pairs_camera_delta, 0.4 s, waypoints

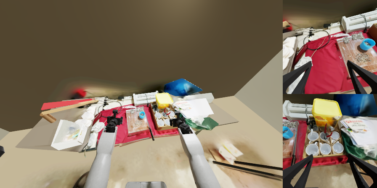R 332 248 819, 6 -7 100, 99 -13 -7, 89. L -247 232 819, -11 -10 99, 99 10 12, 89. Base. Camera 1028, 0 -74 -67

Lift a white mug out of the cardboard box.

R: rotation rx=-0.1 ry=+0.0 rz=+0.0 | L: position x=+0 y=+0 z=+0 | base forward=+20 left=+0 turn_left=+0.0
